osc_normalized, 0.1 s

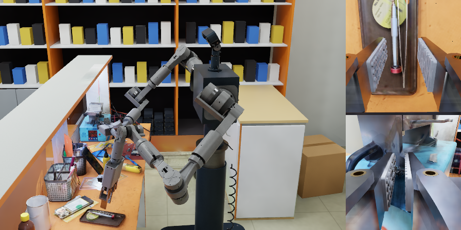R 579 -399 109, 41 -90 -10, -91 -41 -1, 9. L 505 383 70, 24 -10 -97, -36 -93 0, 32. Base. Camera 374 1737 929, -10 -93 -34, -99 10 0

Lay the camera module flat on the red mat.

[-0.013, 0.011, 0.009, 0.004, 0.000, -0.003, 0.84, 0.000, 0.000, 0.000, 0.000, 0.000, 0.000, 0.16, 0.000, 0.000, 0.000]
